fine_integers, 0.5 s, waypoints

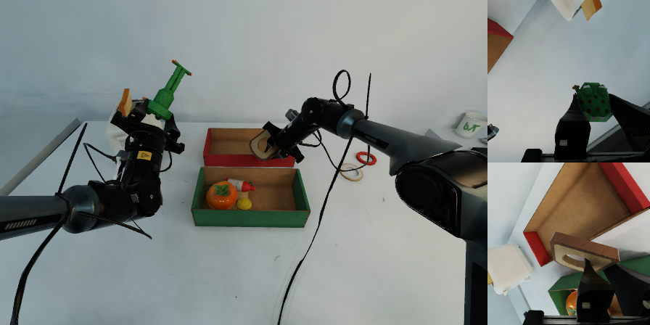R 507 -70 100, 37 35 -86, -50 -71 -50, 23. L 433 218 277, 98 8 19, -19 70 69, 52. Camera 15 32 512, 73 -2 -68, -1 -100 2
50724,-6996,9964,-25133,8352,-3440,2284,43328,21777,27741,4855,13260,7131,5196

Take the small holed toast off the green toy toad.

48858,-16432,9972,-18986,16655,-515,1734,43353,21992,27692,4881,13256,7134,1160
